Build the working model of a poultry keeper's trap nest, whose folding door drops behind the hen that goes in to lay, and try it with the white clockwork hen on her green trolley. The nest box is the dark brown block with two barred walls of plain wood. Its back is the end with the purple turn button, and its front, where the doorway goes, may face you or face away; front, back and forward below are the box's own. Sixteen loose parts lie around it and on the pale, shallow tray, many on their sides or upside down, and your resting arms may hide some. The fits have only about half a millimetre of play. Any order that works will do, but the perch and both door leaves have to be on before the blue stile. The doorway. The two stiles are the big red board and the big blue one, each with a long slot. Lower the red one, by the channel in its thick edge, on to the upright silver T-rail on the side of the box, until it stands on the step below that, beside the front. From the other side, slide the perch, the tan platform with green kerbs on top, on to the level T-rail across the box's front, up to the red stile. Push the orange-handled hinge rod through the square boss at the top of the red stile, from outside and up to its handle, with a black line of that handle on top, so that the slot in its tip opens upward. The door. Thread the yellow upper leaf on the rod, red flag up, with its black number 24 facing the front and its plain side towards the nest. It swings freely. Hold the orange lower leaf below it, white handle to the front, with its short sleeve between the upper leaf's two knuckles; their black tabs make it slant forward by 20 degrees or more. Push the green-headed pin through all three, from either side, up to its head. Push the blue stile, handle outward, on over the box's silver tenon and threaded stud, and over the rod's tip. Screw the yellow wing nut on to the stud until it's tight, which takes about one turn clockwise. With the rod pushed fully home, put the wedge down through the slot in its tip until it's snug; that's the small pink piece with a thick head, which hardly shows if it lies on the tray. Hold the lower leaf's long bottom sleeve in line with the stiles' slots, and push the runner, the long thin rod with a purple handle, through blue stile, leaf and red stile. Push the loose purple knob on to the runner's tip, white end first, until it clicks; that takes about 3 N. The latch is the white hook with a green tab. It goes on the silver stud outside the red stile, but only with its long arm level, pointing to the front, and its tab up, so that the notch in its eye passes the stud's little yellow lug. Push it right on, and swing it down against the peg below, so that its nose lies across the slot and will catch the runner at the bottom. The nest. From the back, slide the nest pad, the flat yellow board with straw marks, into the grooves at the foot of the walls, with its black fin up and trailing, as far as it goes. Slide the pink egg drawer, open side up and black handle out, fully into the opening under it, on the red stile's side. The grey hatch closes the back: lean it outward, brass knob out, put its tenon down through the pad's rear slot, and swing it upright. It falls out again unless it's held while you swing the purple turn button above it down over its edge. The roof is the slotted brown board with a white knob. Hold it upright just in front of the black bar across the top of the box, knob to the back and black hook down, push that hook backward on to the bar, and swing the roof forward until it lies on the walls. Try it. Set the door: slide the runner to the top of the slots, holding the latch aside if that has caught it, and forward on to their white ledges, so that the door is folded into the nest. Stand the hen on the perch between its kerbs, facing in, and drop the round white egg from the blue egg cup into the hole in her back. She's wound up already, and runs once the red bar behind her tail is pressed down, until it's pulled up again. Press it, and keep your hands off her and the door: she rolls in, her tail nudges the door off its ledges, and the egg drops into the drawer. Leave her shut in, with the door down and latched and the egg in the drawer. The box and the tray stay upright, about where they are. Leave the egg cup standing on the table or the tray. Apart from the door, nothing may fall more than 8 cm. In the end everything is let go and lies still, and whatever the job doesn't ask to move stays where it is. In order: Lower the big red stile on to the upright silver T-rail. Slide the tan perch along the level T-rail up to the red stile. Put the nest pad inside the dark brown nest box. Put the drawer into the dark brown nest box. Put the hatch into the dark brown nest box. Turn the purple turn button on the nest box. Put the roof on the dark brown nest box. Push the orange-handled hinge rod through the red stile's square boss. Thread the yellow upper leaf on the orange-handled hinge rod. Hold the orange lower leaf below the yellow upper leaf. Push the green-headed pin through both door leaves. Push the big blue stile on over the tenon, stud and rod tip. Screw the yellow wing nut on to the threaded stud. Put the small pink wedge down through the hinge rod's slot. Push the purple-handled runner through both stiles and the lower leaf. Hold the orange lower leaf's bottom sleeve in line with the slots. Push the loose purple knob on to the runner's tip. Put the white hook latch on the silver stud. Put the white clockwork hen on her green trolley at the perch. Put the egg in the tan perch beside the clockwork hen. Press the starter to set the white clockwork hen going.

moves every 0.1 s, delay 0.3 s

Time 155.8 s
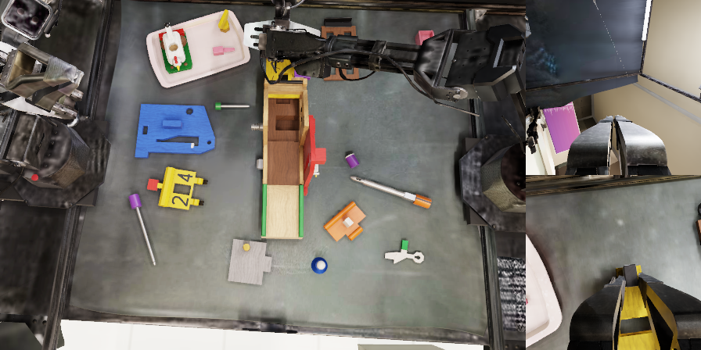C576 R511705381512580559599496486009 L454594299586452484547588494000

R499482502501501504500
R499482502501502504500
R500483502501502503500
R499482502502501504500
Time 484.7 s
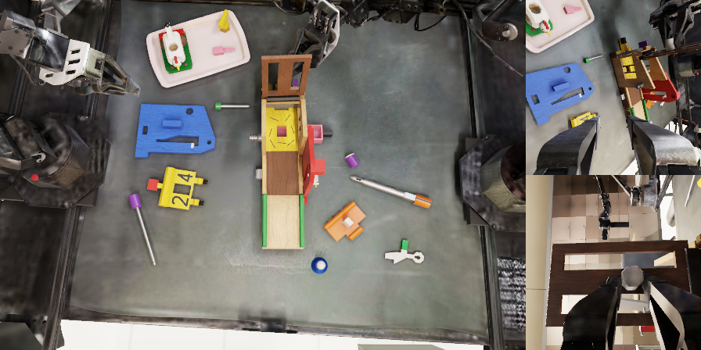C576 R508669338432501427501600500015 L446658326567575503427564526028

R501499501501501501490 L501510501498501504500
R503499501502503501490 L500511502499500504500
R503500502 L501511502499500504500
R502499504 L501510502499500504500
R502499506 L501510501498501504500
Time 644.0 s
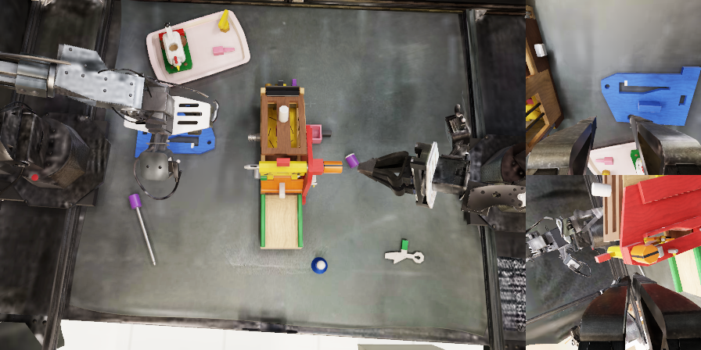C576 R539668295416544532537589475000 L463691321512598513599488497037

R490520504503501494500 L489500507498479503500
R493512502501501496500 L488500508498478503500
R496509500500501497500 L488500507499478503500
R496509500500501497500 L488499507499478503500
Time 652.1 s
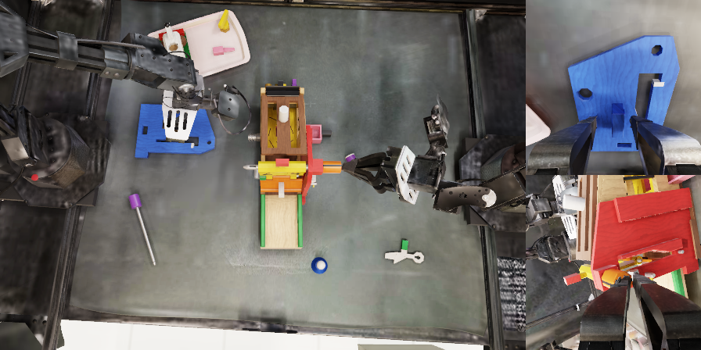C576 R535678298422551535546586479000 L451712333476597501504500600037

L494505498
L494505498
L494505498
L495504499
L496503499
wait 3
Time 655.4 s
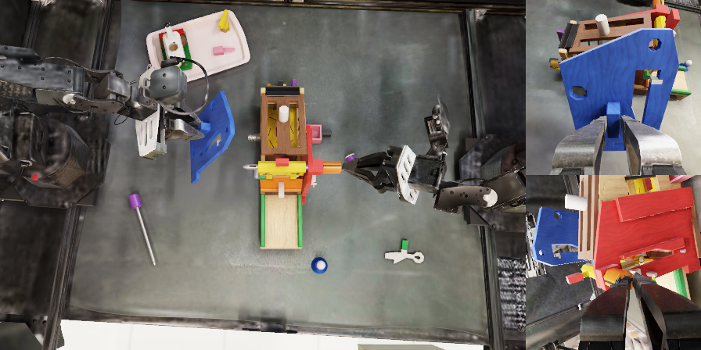C576 R535677298421550535546586479000 L473675314574567497492514599014

L518495485498500483490
L521512482500501487490
L522524481502502490490
L516520487503501493490
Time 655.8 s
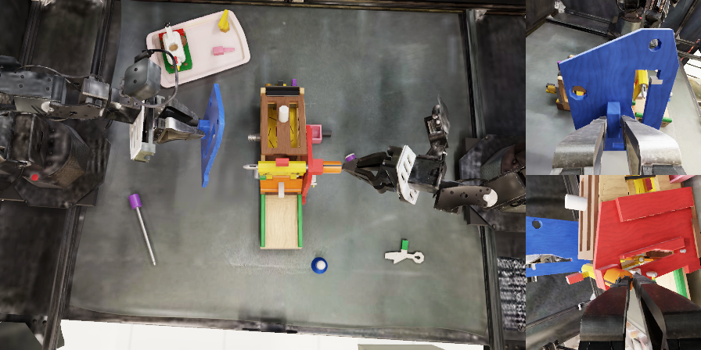C576 R535677298421550535546586479000 L476668310587549496493520598014

L512522488505501493490
L509526488507501492490
L507519489506501494490
L502517491507501493490
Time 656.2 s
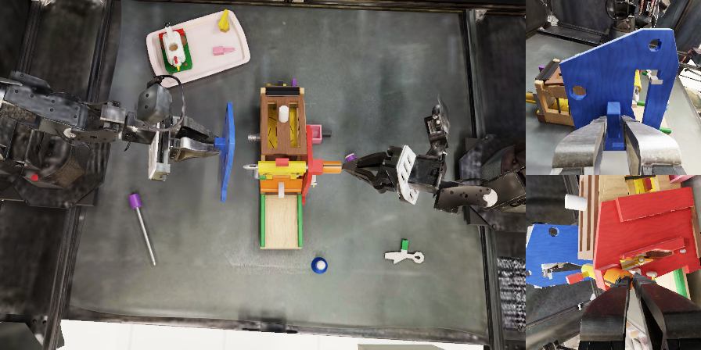C576 R535677298421551535546586479000 L482676306592540496495519598014

L499518493508501492490
L498515493508502493490
L497513493508502494490
L496511496509502494490
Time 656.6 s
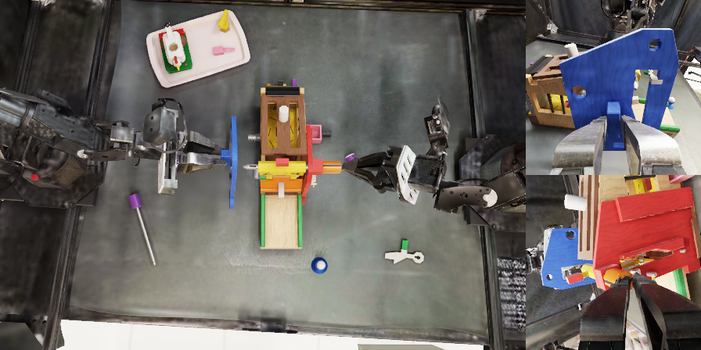C576 R535677298421551535546586479000 L483685303594534499497512599014

L496510496508502494490
L499507499506502495490
L501507501504501497490
L502505502503501498490
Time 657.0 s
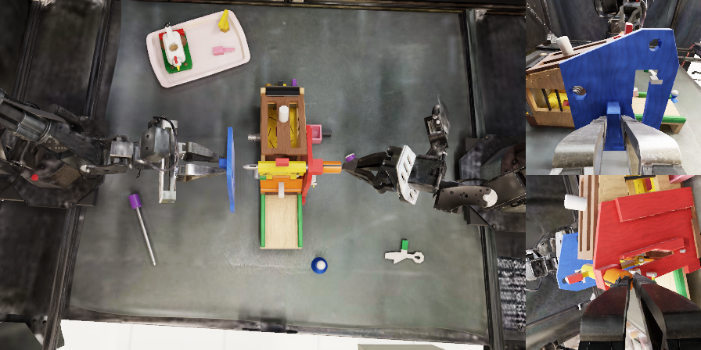C576 R535677298421551535546586479000 L481689301596528500499503600014

L503504504
L505503506
L506504506
L505503505
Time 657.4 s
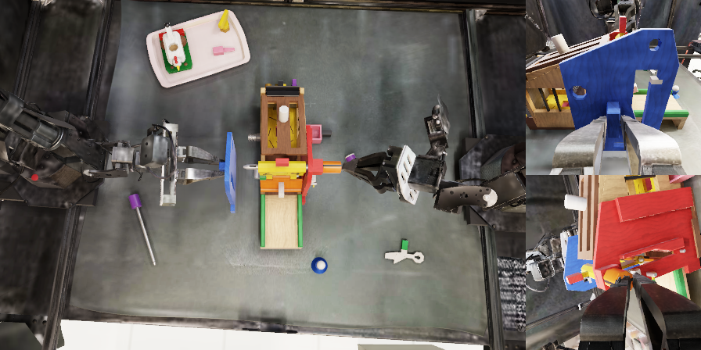C576 R535677298421551535546586479000 L482691301597526499501500600014

L504499502
L504496500
L503496499
L503497500
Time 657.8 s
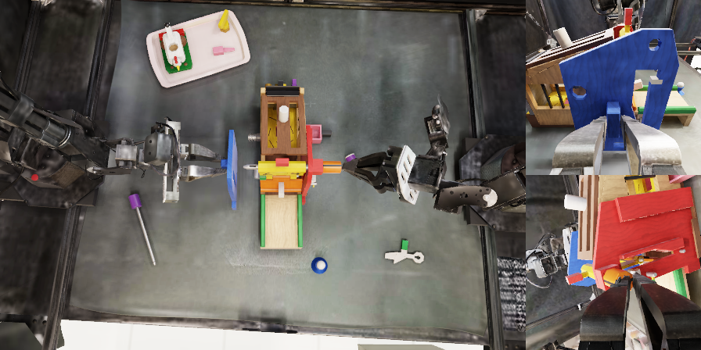C576 R535677298421551535546586479000 L482694303596527499501499600014

L503497500
L503497500
L503497500
L503496500
L503496500
L503497500
L503497500
L503497500
L503497500
L503497500
L503497500
L503497500
L503497500
L503497500
L503497500
L503497500
L503497500
L502498500
L502498500
L502497500
L502498500
L504501503
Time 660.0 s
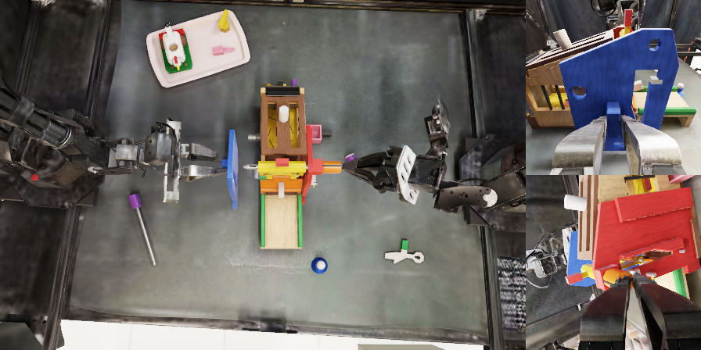C576 R535677299421551535546586479000 L482693303596526499501499600014

L505505506
L505503506
L505503506500499498490
L505503504
L505504505
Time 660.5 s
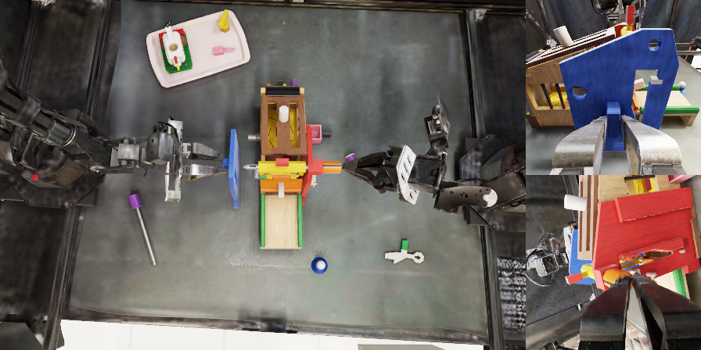C576 R535677299421551535546586479000 L483695304596526500500499600014

L504501504
L504500502
L505499501
L505498502
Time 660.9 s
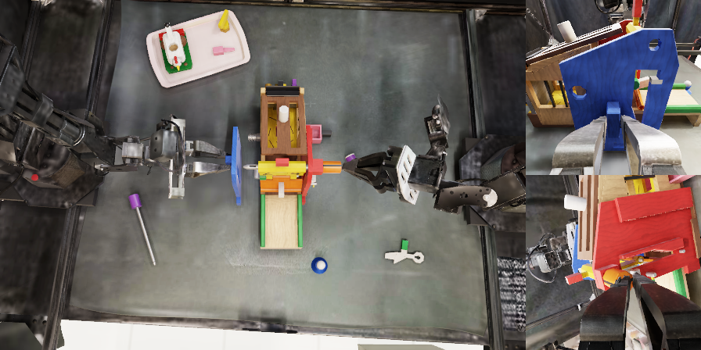C576 R535677299421551535546586479000 L484696306597526500500499600014

L506498501
L505499501
L505499501
L504499502
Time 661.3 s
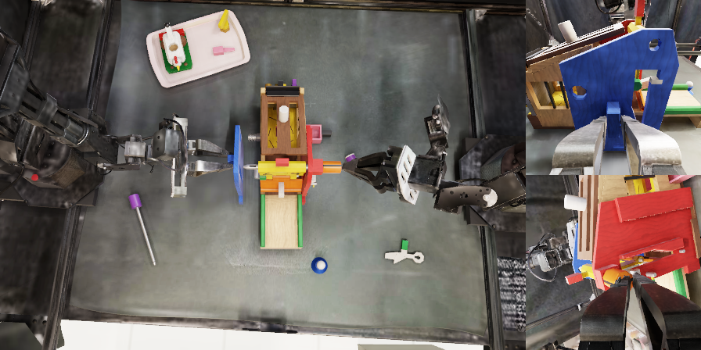C576 R535677299421551535546586479000 L485696306597525500500499600014

L503500501
L502499500
hold
hold
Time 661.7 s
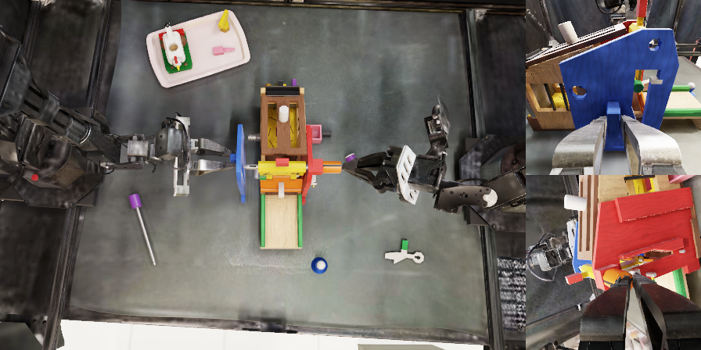C576 R535677299421551535546586479000 L486696306597525500500499600014

hold
L501498500
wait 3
L501499501
hold
hold
L502499500
L503500500501501499490
L504500500
L503501501
L503500500
L503500500
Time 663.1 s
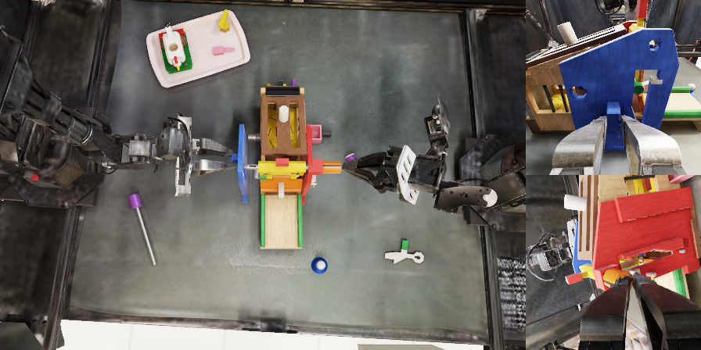C576 R535677299421551535546586479000 L487696306597524500501499600014

L504501500
L504502500
L505501500
L504501500
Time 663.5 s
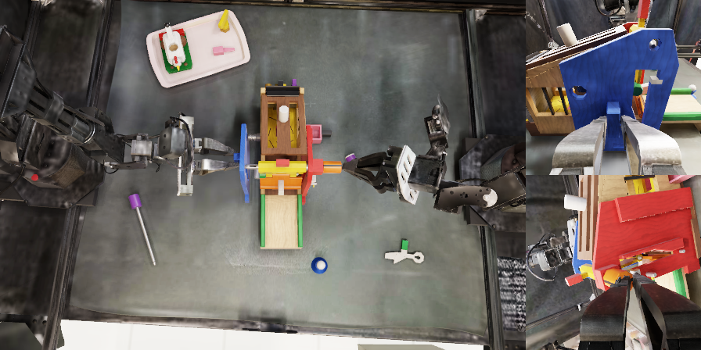C576 R535677299421551535546586479000 L488696306597524500501499600014

L504500500
L505500501
L505499502
L506499501
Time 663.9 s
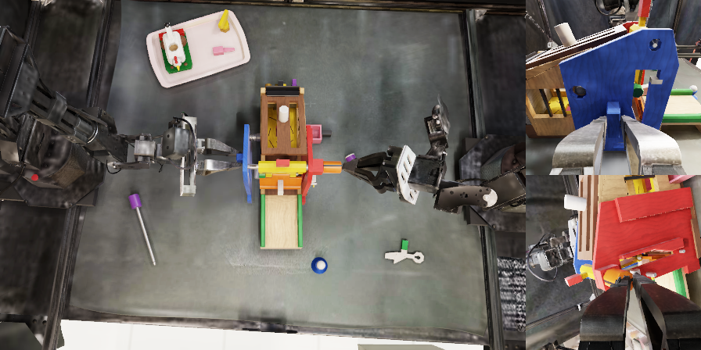C576 R535677299421551535546586479000 L490696306597524499501499600014

L505499501
L505499501
L504499502
L505499502
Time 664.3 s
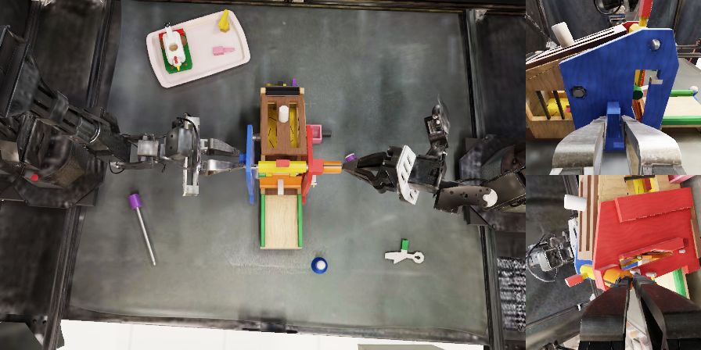C576 R535677299421551535546586479000 L491696306597524499501499600014

L505500502
L506499502
L505499502
L500500500500500500490
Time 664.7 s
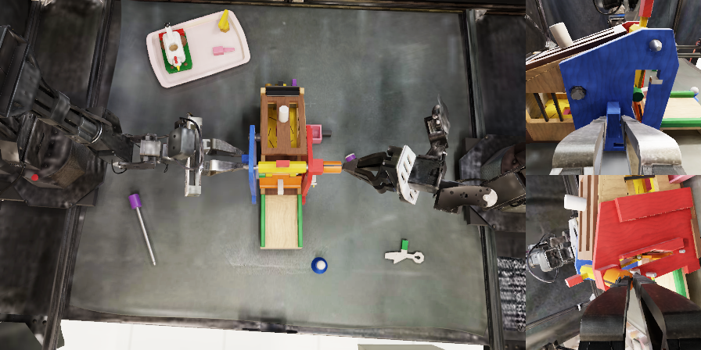C576 R535677299421551535546586479000 L492696306597525499501499600014

L500500500
hold
hold
hold
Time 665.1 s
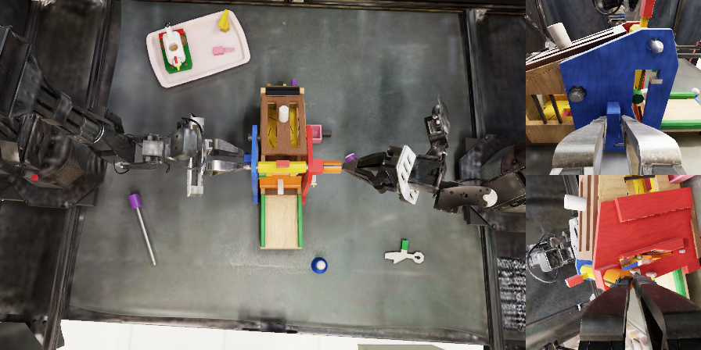C576 R535677299421551535546586479000 L493696306597524499502499600014

L500500502
hold
L500501502
L500501503
L501501503
L501501503
L502501503
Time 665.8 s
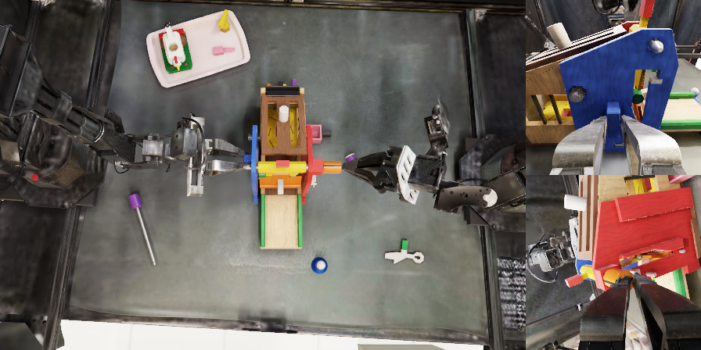C576 R535677299421551535546586479000 L493696306597524498502499600014

L502500503
L503500502
L503501503
L504500503
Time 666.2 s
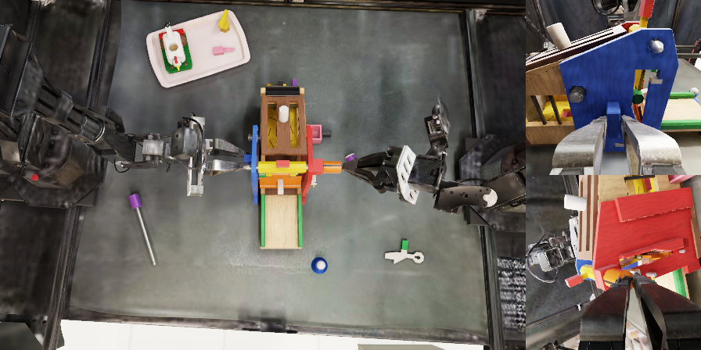C576 R535677299421551535546586479000 L493696306597524498502499600014

L505500503
L504501503
L504501503
L504501503
L500500500500500500490
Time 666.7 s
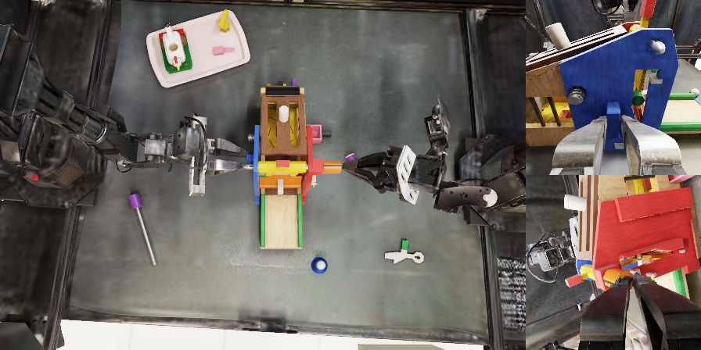C576 R535677299421551535546586479000 L494696306597524498503499600014

L500500500
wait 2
L501500500500500500514
L501500500500500500514
L500500500500500500512
hold
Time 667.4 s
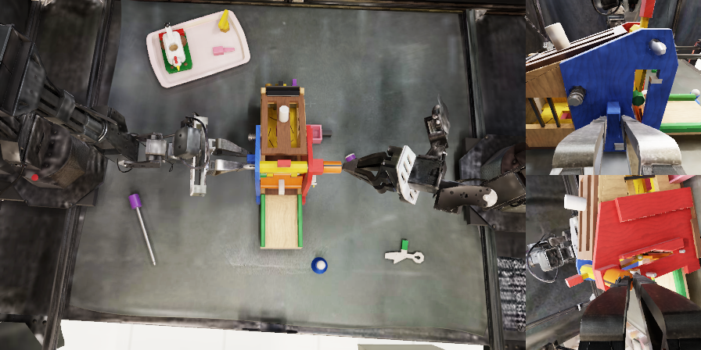C576 R535677299421551535546586479000 L494696306597524498502499600015

hold
hold
hold
R506500508501503500500 L489498501
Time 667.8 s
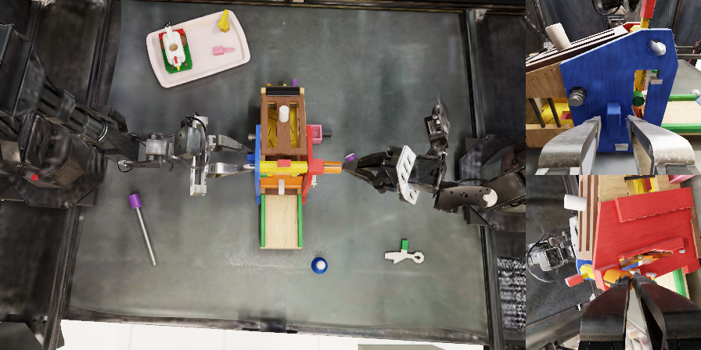C576 R535677299421551535546586479000 L494696306597524498502499600027

R511501514502505500500 L479495503
R507500528504509500500 L477497507503498502500
R501500538504512499500 L481500512504497504500
R498500540505513499500 L486503512505497505500
R496498541505513499500 L491505517507496507500
R494496541505512500500 L495507522508495509500
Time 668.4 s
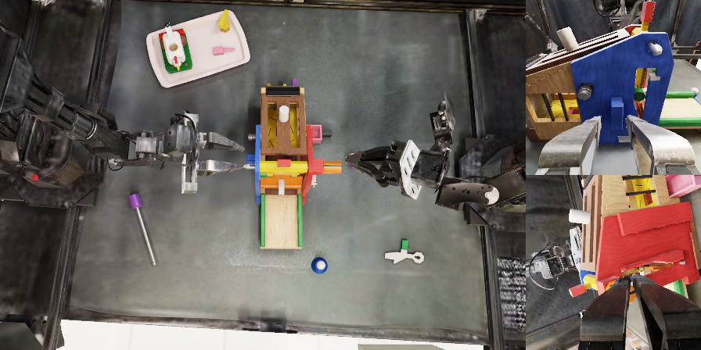C576 R537678306425550543545587478000 L489695308597525500500498600027

R493496545505513500500 L497508526508494510500
R495496531504509500500 L499505518505496506500
R496496531504509500500 L503500518507497505500
R497496535504510500500 L507498522509497506500
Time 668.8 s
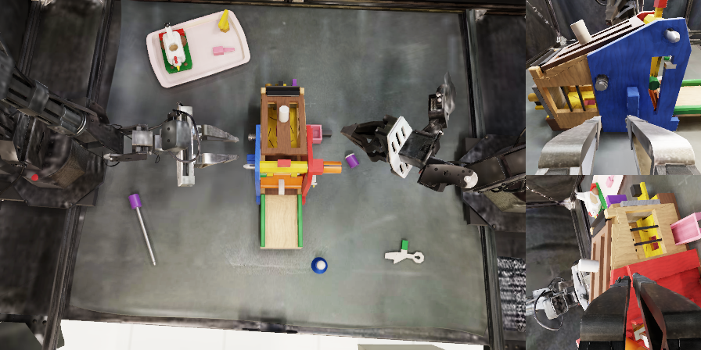C576 R535678320433548557543587477000 L487697315594534508496489599027

R499496544505512500500 L509496527511496507500
R499496532503509500500 L507497519507497505500
R501497532503509500540 L507494520507499505507
R502497535504510500540 L509491524510500505507
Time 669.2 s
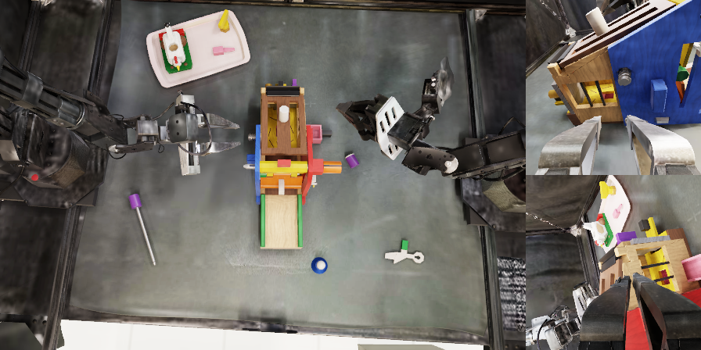C576 R535678331441546566541588476000 L488698322590540515493478597027

R504496544505512499540 L511488532512499506500
R503496532504509500533 L508492522508499504500
R500496517502505501520 L507489523508500505500
R498496505501501501508 L507486529511501507500
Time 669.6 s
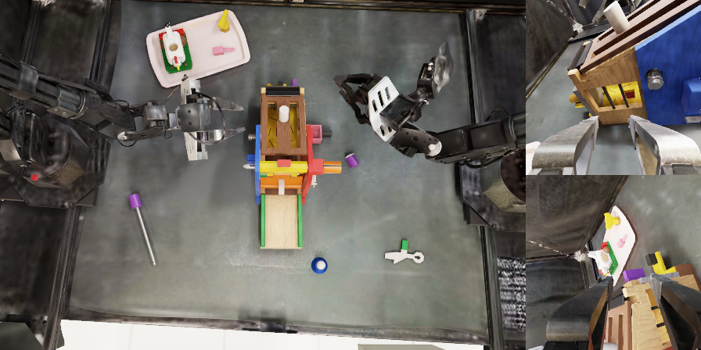C576 R535679343449544574540588475043 L490696331587545521494467594033

R498496503 L508483533511500506500
R498496502 L507484534512502508500
R499496503 L507485533514504511500
R499496503 L508490529515507513500
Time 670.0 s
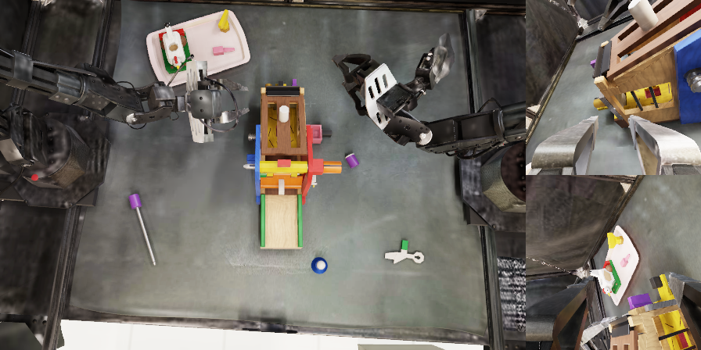C576 R536679346452543576540588475062 L492692341583549527497455589033

R499496502 L509496523513508513500
R499496502 L509501518512510513500
R498496502 L508505516511510514500
R499496503 L507506516511511515500
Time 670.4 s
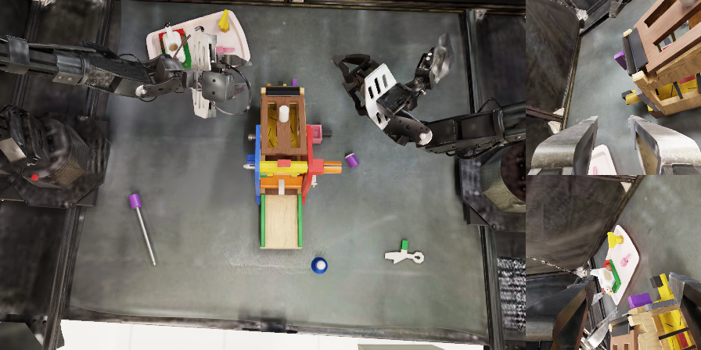C576 R536679346452543576540588475062 L494689351577556530512441580033

R499496503 L507506516510511515500
R499496502 L506505517510512515500
R498496502 L504505517510512515500
R499496503 L503504517510513514500
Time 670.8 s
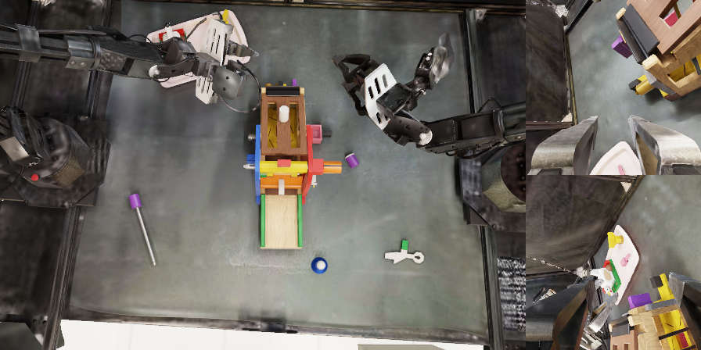C576 R536679346452543576540588475062 L496692357570566528534435568033

R498496502 L502504517510514514500
R499496503 L501503518508513514500
R499496503 L500503518507513514500
R498496502 L499501518507514514500
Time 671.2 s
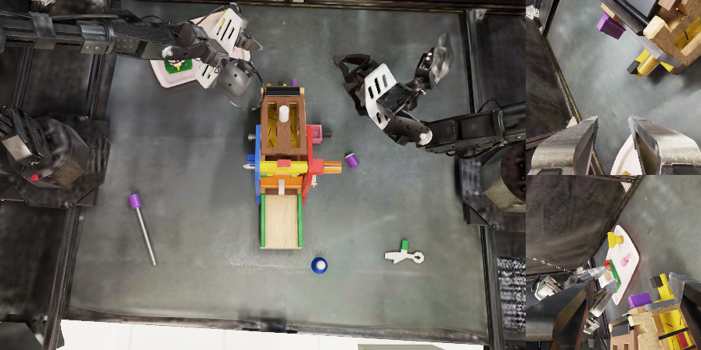C576 R536679346452543576540588476062 L496694363561575526557435551033

R498496502 L498502518507514514500
R499496503 L497501519506514514500
R499496503 L496501519505515514500
R498496502 L494500519505515514500
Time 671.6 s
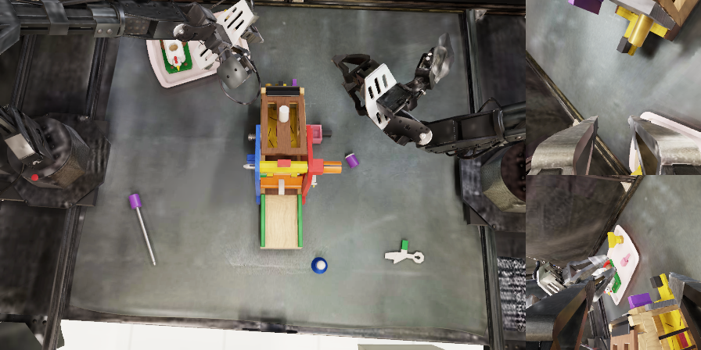C576 R536679346452543576540588476062 L495695369551583524575444534033

R499496503 L492499519504515513500
R499496502 L491499518503516513500
R499496502 L490499518503516513500
R499496503 L489498518502516513500
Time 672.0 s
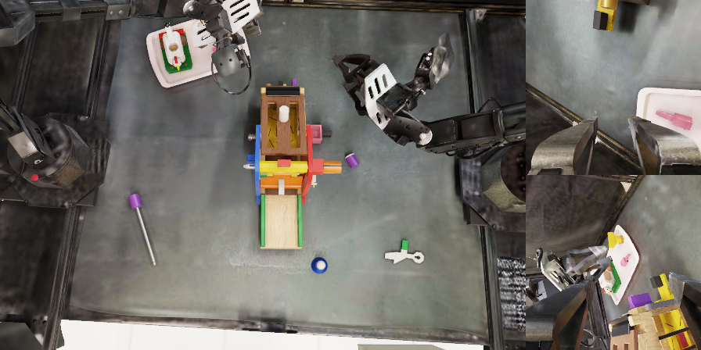C576 R536679346452543576540588476062 L492696376540589520589457514033

R499496503 L488497517502517513500
R499496503 L487496517501517513500
R498496502 L486495517500517513500
R498497502 L485494517499517512500
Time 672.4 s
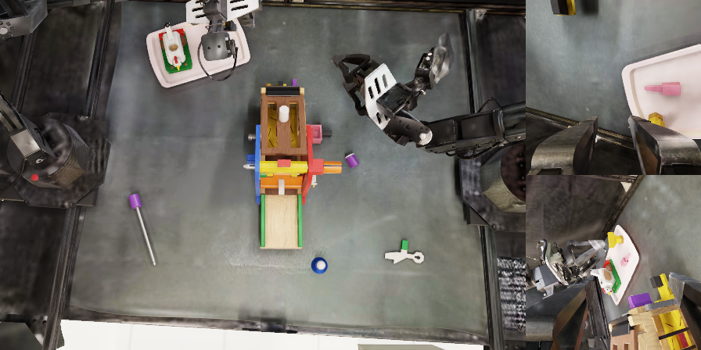C576 R536679346452543576540588475062 L487697382529595516596472492033

R499497502 L483494516498517512500
R499497502 L488494511499510508500
R499497502 L490495508498509506500
R499497502 L491495507498510506500
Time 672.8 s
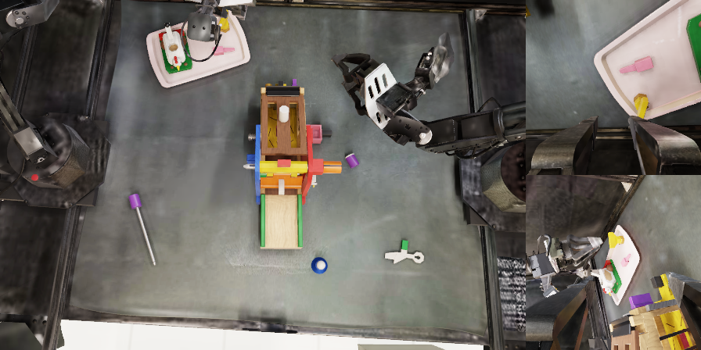C576 R535678346452543576540589475062 L482696388516598510595487471033

R499497502 L490496507498510506500
R499497502 L492496506499506504500
R499497502 L494498504499504503500
R499497501 L496501502499504502500
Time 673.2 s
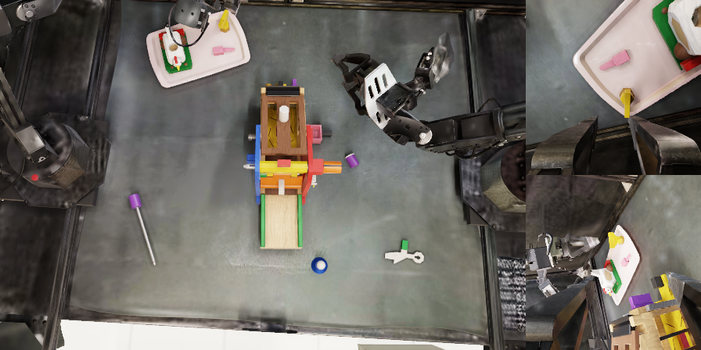C576 R535678346452543576540589476062 L478696391510599507592494460033

R499498500 L497503502499504502500
L497503503499504502500
L497502502499503502500
L497500501
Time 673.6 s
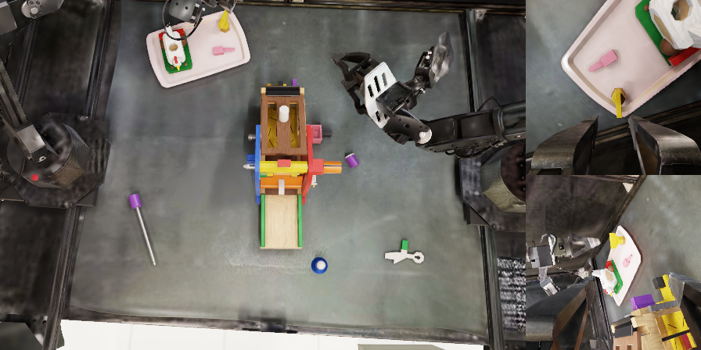C576 R535678347452542577539589475062 L476697392507600505590496456033

L500497500
L500496499
L500496499
L500496499
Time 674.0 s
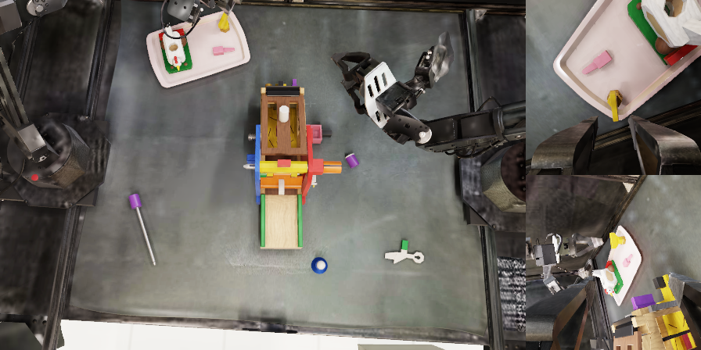C576 R535678347452542577539589475062 L475699393505600505589498454033

L500496500
L500496499
L500496500
L500496499
L500495500
L500496499
L500495499
L500497499
L500497500
L501496501
L501497500
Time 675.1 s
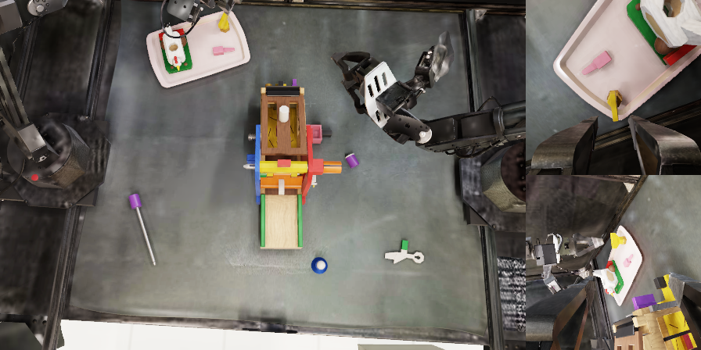C576 R535678347452542577539589476062 L475699393505600504589498454033

L500497500
L500498500
L500498499
L500498500
L500498500
L500497500
L500498499
L500497500
L501497500
L500503501
L500508501
L500514501499499500500
L497520499
L496519499
L497516498
L498516497
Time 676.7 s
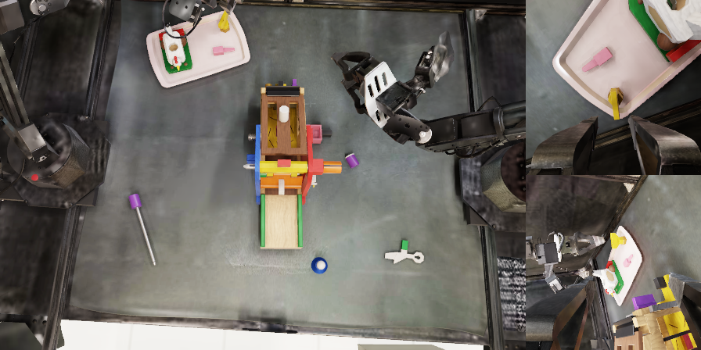C576 R535678347452542577539589476062 L476701394506600505589497454033

L498515497
L497514497
L497514497
L497512496
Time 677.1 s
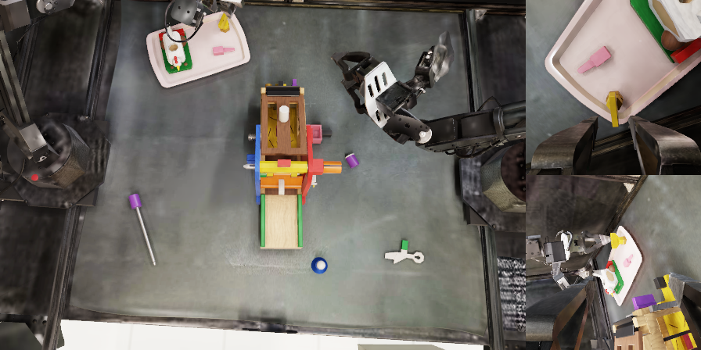C576 R535678347452542577539589476062 L476705395506600505589497454033

L497510496
L497509496
L497510497
L497511497
